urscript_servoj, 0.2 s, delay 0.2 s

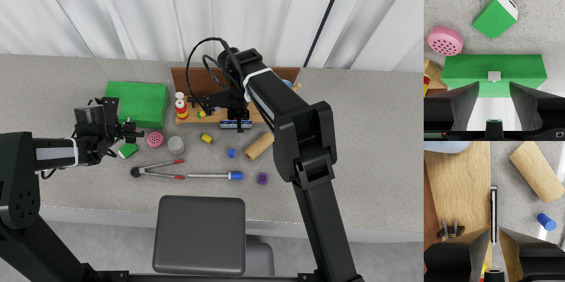R joints 21 147 124 -64 -1 -68, 464 -75 87, 0 0 -100, -100 1 0, 13. L joints 4 115 48 16 5 8, 428 268 87, 61 -4 -79, 8 100 1, 43. Camera 90 -10 814, 37 2 -93, 0 -100 -2
servoj([0.3744, 2.5712, 2.1680, -1.1129, -0.0139, -1.1932]) # right
rq_move(216) # right
servoj([0.0630, 2.0127, 0.8347, 0.2794, 0.0863, 0.1324]) # left
rq_move(124) # left

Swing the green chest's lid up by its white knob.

servoj([0.3740, 2.5707, 2.1672, -1.1122, -0.0160, -1.1932]) # right
rq_move(215) # right
servoj([0.0554, 2.1134, 0.8924, 0.3238, 0.0816, 0.1267]) # left
rq_move(122) # left
